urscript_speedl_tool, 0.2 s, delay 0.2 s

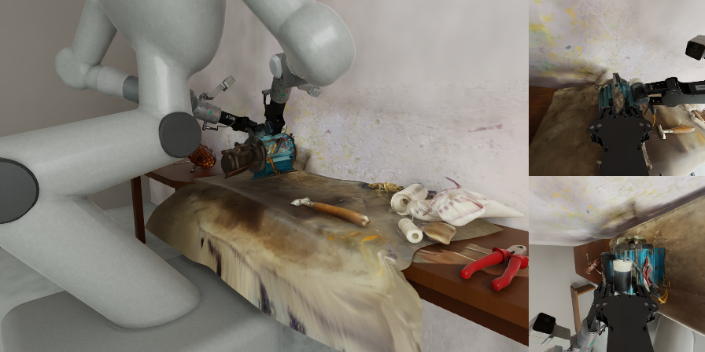R 24 82 1113, -14 68 72, 44 69 -57, 40. L -31 94 1153, 85 34 40, 50 -29 -82, 25. Camera 283, 0 21 98, 100 0 0

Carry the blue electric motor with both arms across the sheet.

speedl(in_tool([0.021, 0.030, -0.030, -0.01, 0.08, 0.08]), a=5) # right
rq_move(255) # right
speedl(in_tool([-0.004, 0.040, 0.021, -0.09, -0.03, 0.03]), a=5) # left
rq_move(255) # left
